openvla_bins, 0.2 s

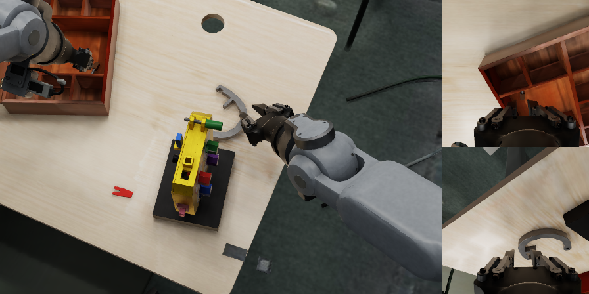R 51 -68 1093, -34 -31 89, -88 45 -18, 28. L -257 -160 1104, 14 3 99, -93 -33 14, 19. Camera 1015, 0 -39 -92

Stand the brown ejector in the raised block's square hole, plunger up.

128 128 128 128 128 128 81 128 128 131 128 128 128 55
